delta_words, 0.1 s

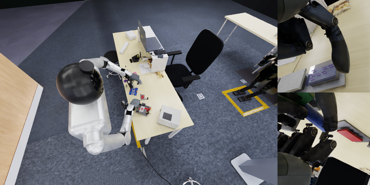R -56 1057 534, 13 99 7, 28 -11 95, 12, tips 22 91 50, 6 134 127, -22 87 78, -43 102 82, -63 120 75. L -40 1008 798, 1 100 0, -100 1 -3, 46, tips 20 -58 59, 16 -147 140, -18 -101 59, -38 -117 63, -56 -130 67. Camera 1081, 0 83 56, 100 0 0

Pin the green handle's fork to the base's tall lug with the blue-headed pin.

R left 3 down 1 tipaway 0 open 28t500499501i500504501 L up 3 away 10 tipaway 1 ccw 1 open 12t500500500i500498500
